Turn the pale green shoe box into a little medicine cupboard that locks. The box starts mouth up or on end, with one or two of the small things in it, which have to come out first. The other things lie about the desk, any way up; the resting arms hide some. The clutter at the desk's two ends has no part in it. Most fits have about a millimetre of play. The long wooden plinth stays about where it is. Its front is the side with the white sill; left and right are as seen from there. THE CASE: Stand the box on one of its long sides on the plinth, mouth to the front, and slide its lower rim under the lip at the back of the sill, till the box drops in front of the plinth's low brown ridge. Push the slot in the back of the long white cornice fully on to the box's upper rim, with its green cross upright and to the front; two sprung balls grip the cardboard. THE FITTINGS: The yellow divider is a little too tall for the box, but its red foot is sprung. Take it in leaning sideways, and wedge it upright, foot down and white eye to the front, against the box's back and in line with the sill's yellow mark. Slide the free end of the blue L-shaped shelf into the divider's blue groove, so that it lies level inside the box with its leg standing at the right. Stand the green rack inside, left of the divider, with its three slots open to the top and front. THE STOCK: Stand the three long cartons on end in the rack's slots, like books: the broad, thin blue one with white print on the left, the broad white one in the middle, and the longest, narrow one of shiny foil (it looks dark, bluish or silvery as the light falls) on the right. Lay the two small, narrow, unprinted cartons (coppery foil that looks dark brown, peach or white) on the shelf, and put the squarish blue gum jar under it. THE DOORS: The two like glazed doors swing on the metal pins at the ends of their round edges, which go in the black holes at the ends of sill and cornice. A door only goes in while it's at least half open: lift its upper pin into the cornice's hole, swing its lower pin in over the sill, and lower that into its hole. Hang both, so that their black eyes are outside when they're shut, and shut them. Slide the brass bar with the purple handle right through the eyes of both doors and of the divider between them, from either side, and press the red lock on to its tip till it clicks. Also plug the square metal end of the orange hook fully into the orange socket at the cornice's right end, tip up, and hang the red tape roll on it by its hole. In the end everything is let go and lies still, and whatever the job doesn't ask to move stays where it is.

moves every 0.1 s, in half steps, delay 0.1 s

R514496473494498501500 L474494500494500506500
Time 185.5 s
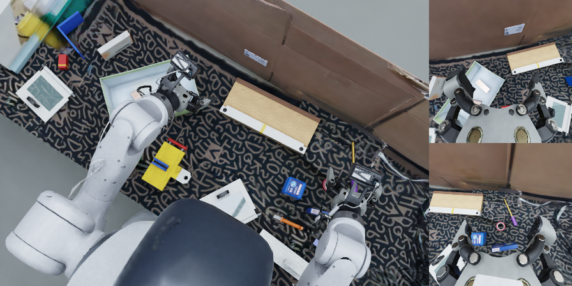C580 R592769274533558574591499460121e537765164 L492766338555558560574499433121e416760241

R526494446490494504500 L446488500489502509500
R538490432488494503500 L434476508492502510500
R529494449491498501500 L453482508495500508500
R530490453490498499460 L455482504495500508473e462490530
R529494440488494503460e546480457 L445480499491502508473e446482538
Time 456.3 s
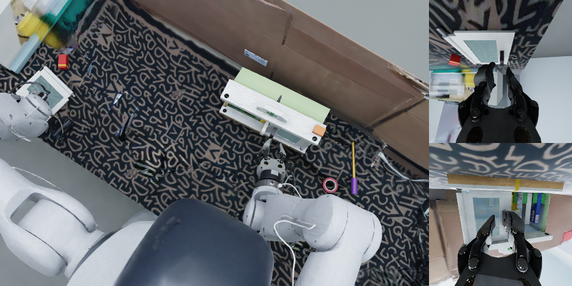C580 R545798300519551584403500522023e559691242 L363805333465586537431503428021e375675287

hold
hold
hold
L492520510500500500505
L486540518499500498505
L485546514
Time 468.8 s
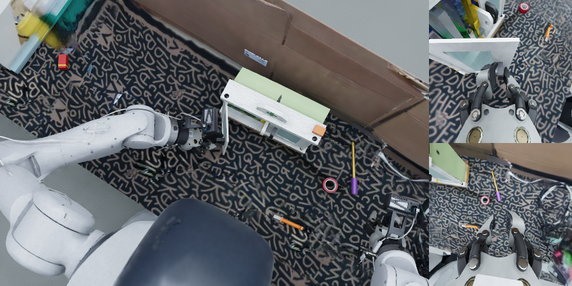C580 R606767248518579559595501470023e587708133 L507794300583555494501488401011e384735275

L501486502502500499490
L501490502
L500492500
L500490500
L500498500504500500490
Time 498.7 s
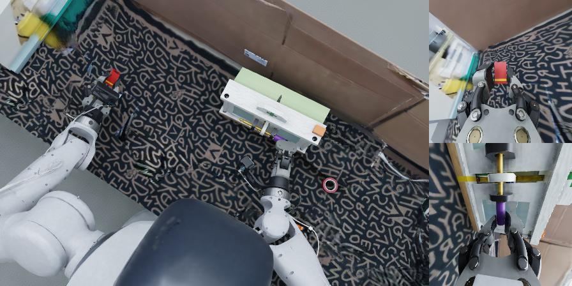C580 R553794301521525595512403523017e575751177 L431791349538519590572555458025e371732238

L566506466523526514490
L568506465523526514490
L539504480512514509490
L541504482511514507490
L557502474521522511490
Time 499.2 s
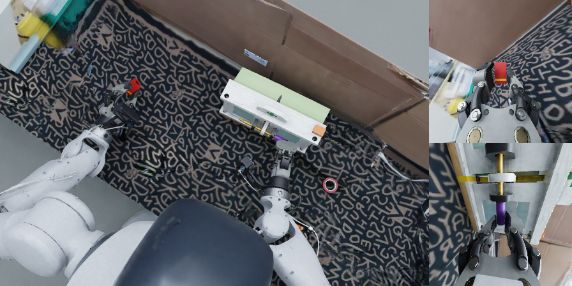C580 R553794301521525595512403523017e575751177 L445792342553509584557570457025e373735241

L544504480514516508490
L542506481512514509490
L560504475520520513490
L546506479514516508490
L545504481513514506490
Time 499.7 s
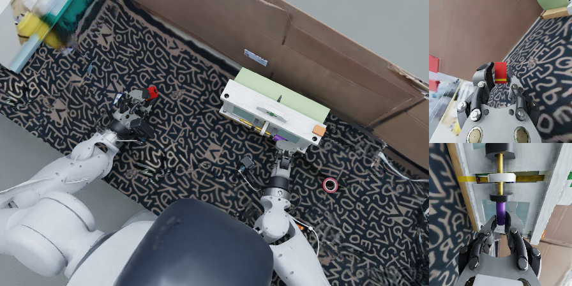C580 R553794301521525595512403523017e575751177 L457793336565502576544581460025e376739244

L561506476519520512490
L549504481514516508490
L549504484514514508490
L563504477518520510490
L554504481514516508490
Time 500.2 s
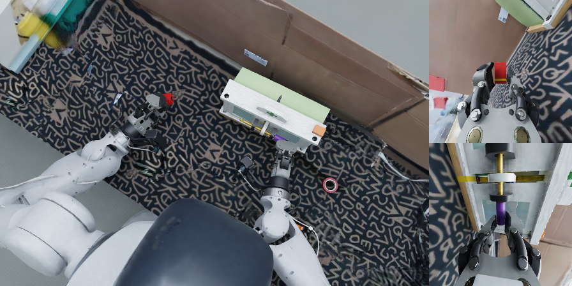C580 R553794301521525595512403523017e575751177 L471794331576498564530590468025e380742248

L553502483514514508490
L565504479516518511490
L557500481514516508490
L556502484514516508490
L567504482518518510490
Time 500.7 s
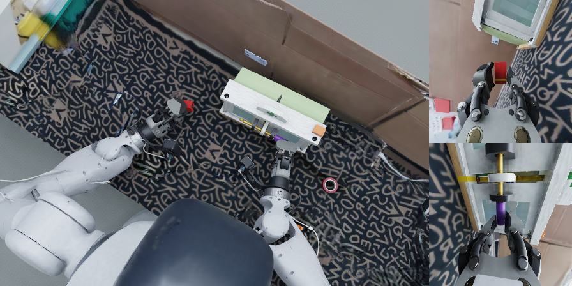C580 R553794301521525595512403523017e575751177 L487794326586496551517596479025e386746253

L563500484515516509490
L563500484515516509490
L568500484517518508490
L566500485514516508490
L539500490508510505490
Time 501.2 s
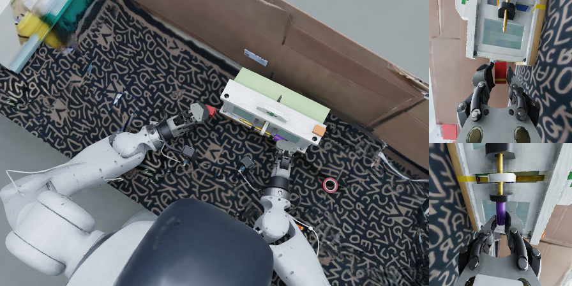C580 R553794301521525595512403523017e575751177 L502794322592497538507599491025e392750258

L531498493507508503490
L534502491509508506490
L537498491508508505490
L529498494505508504490
L524500492505506504490
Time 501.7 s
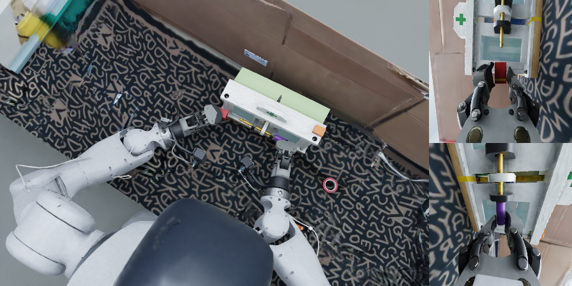C580 R553794301521525595512403523017e575751177 L509794321595499533503600496025e396751260

L519500493504504502490
L517502494503504501490
L516502495504504502490
L515500493504504502490
L516500495503504501490
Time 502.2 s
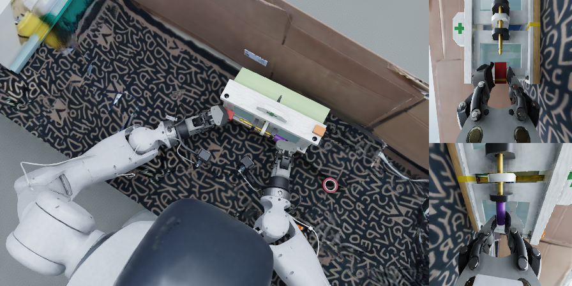C580 R553794301521525595512403523017e575751177 L513794320596500529501600500025e398752262

L514500496
L507500496
L502500496
L502502496
L502502496
L502500496
L502500496
L502500496
L502500496
L502500496
L502500496
L502500496
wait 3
L501500497500502500490
L499500498500504500490
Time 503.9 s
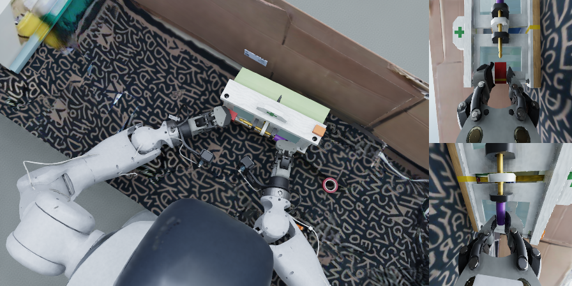C580 R553794301521525595512403523017e575751177 L514794319596499527501600500025e399752262

hold
L498500504
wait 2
L504500500
L508500497
L508500497
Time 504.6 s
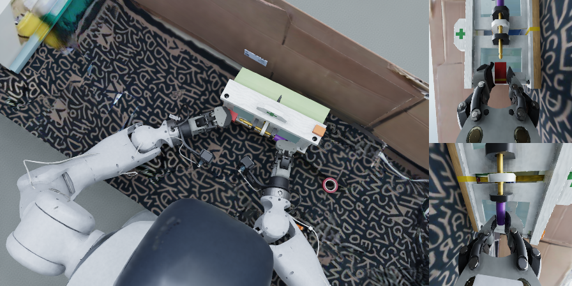C580 R553794301521525595512403523017e575751177 L515794319596499527501600500025e399752263

L510500496
L511498495
L511498495
L513498494
L513500494
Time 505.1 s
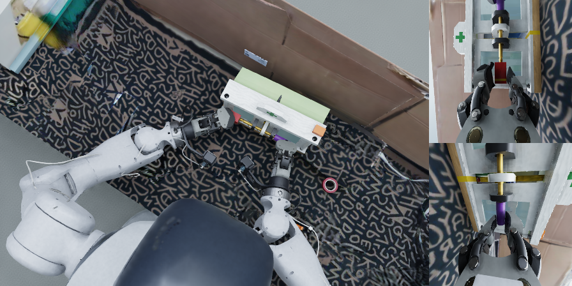C580 R553794301521525595512403523017e575751177 L517794318596500527500600500025e400753262

L511498495
L512498493
L515498491
L513498490
L512498493
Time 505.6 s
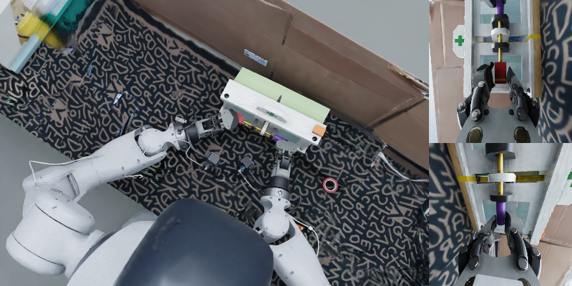C580 R553794301521525595512403523017e575751177 L520794317596500527500600500025e402753262

L514498492
L512498493
L510498494
L510498494
L510498494
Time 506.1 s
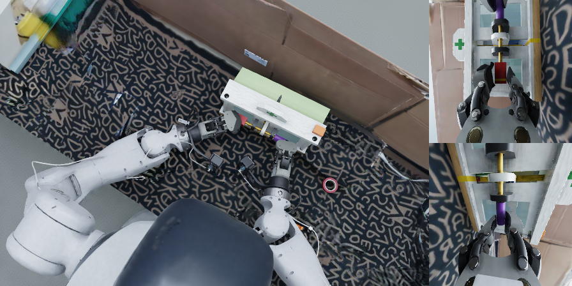C580 R553794301521525595512403523017e575751177 L522794316596500527500600500025e403754262

L510498494
L510500494
L508500495e504498510
L508500495e502498511
L507500496
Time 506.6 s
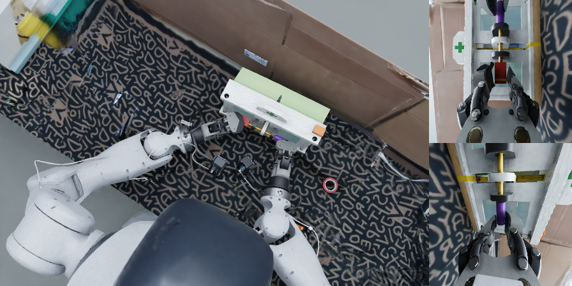C580 R553794301521525594512403523017e575751177 L523794315596500527500600500025e404754262

L507500493
L507500493
L507500493
L506500494
R496500500 L506500494
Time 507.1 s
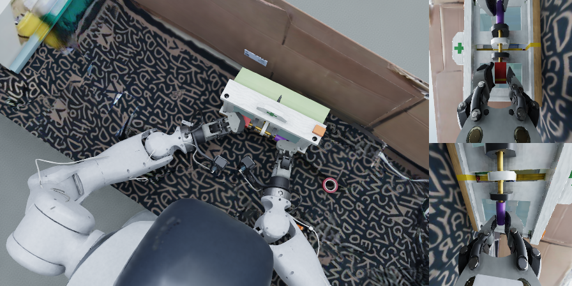C580 R554795301522525594512403523017e575751177 L524794315596500528500600500025e404754263

R496500500 L506500494
R496500500 L506498494
R496498500 L506498494
R494498501 L503498493
R494498501 L503498493
R494498501503500501519 L504498495500502500516
R494498501503500501519 L504498495500502500516
R496502500500498500515 L502498496500502500513
R501506497 L500500500
R503506498
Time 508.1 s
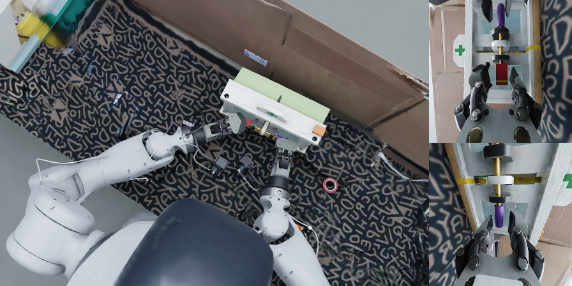C580 R552794302520524595512403522034e575751176 L525794314596499526501600500040e403754263

R505504497
R503504498
R500500481 L483502496
R498498466 L467502492
R496498455 L457502491
R497498457 L458500493
R497498464 L465500493
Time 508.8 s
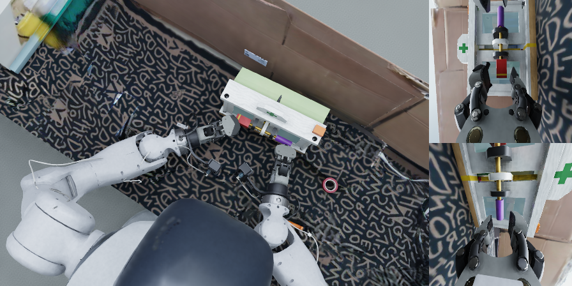C580 R551792295520524595512403522034e576749172 L518794312597500526500600500040e399752262

R498500471 L471502495
R500500477 L476500496
R499500479 L480500498
R501500483 L483498499
R501502483 L484498501
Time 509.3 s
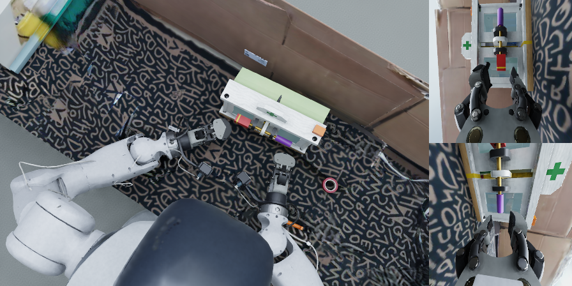C580 R550791290520524595512403522034e578748168 L513794310597500526500600500040e394750260

R501502483 L484500501
R499500484 L484500501
R502500487 L487500501
R502504492 L492498503
R504506495 L496498505
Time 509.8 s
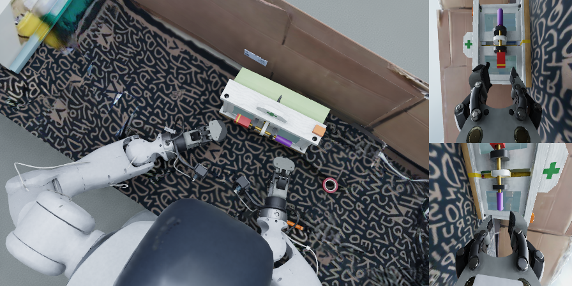C580 R549790287520524595512403522034e578747167 L511794309597500526500600500040e393749260

R504504495 L496498505
R504504495 L496500505
R502504496 L496500505
R503504498 L496500505
R503504498 L496500505
R502504496 L496500505
R502504496 L498500504
R503504498
R503504498
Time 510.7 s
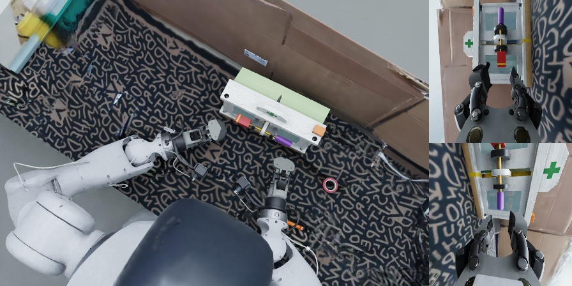C580 R550791287520524595511403522034e578747166 L510794310597500526500600500040e392749260

R503504498
R503504498
R503504498
R502502496
R501502497
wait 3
R500502500498502501500e501500502
R503506501495502503500e503498505
R503508505493500504500e509494511
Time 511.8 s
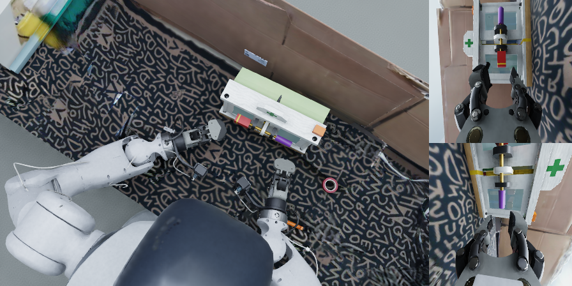C580 R550792287521527594513404525034e579746168 L510794310596500526500600500040e392749260

R509510506489500505500e514488515
R512516504484502505500e519484519
R514518503483502506500e522480524
R513522502478500507500e526476526
R517524497474502507500e529472527
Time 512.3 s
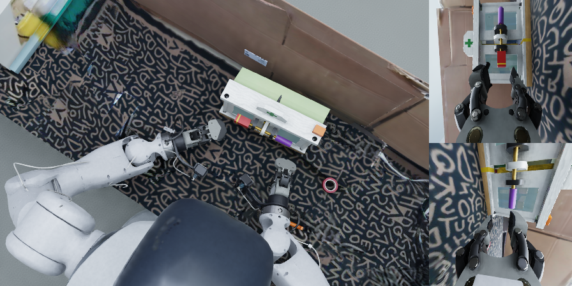C580 R552800286520546587521412542034e584742172 L510794310596500526500600500040e392749260

R518524491472502508500e530468529
R518524487471500506500e530464529
R521522480468500506500e530460529
R520522471466502507500e530456529
R520518464465502508500e529454527
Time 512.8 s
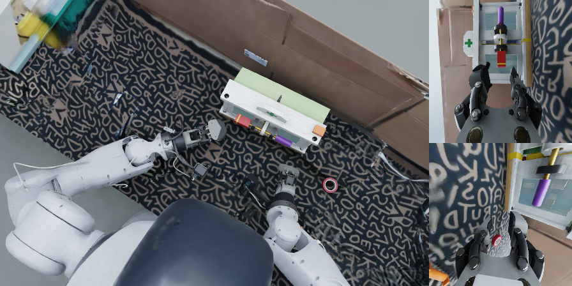C580 R555808280517570570528429564034e590734178 L510794310596500526500600500040e392749260

R519514458464500506500e528452523
R521508454464502506500e526450519
R519504448464502506500e525450517
R517496445466502507500e523448514
R515492441468502508500e520448509
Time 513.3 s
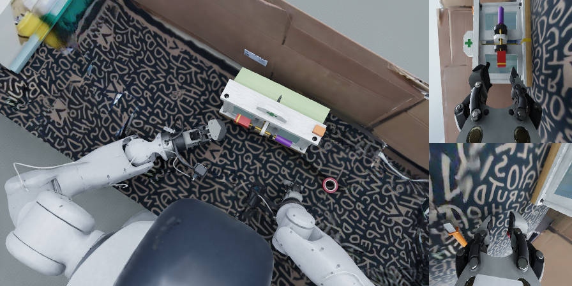C580 R558812263509592537535462586034e596721183 L510794310596500526500600500040e392749260

R515488441468502508500e519450507
R513484445469502507500e515454505
R511480449474502507500e512458504
R507478454476504508500e510460501
R507478458478504507500e509464499
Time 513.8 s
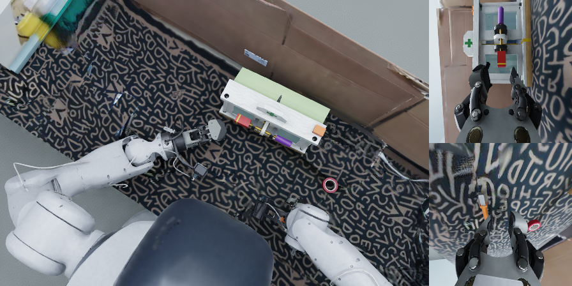C580 R559809247501599510540490591034e600711184 L510794310596500526500600500040e392749260

R505478466484502505500e506470499
R502480473489502505500e505474497
R502486480490502504500e503482498
R504490491e502490499
R503494498e502494499
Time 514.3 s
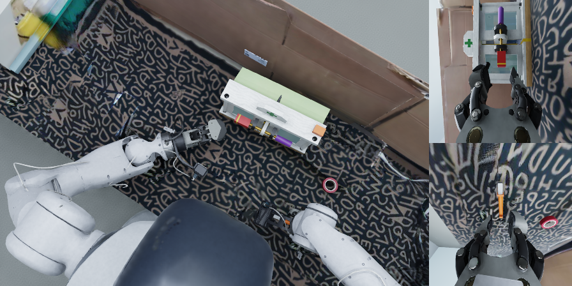C580 R559806241498600501541500591034e601706184 L510794310596500526500600500040e392749260

hold
hold
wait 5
R497526499498500501505
R497550499498498501505
R495554496
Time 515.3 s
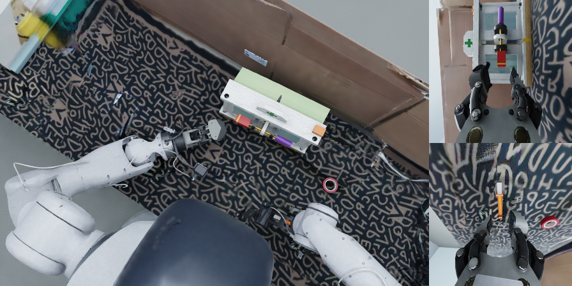C580 R559811242498600501541500591038e600707186 L510794310596500526500600500040e392749260

R495548496
R496536498
R496528498
R497516499
R497508499
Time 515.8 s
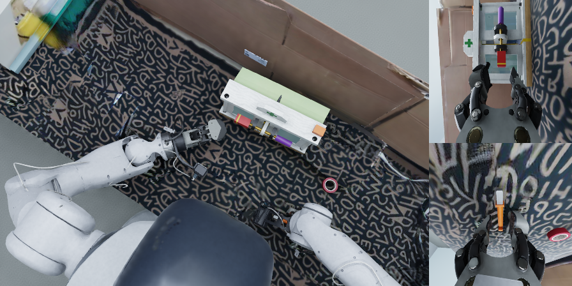C580 R559818241498600500541500591038e599711188 L510794310596500526500600500040e392749260

R497502499500500500462
R497502499500500500462
R497502499500500500476
R499502498500500500491
R499502498500500500491
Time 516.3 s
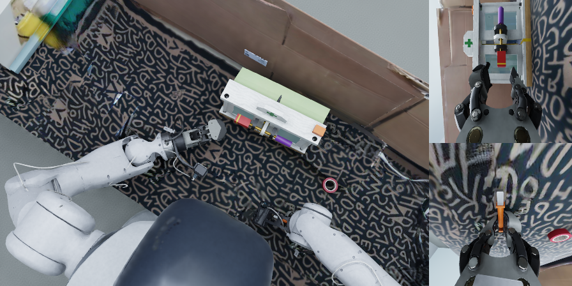C580 R559818242498600501541500591010e599710188 L510794310596500526500600500040e392749260

R499502498500500500491
R499478498
R500454500
R503442508
R504442507
R502466503
R501488506
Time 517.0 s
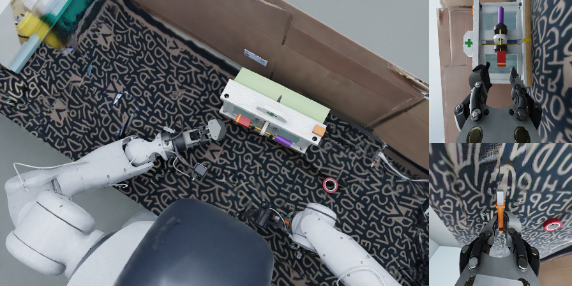C580 R559807241498600501541500591010e601706186 L510794310596500526500600500040e392749260

R501498502
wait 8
R516480518497498499491 L492496505492494498500
R533462534494498499491 L481490512483490499500
R543454551495500496491 L480488513481488500500
R529470536 L486488508487492498500
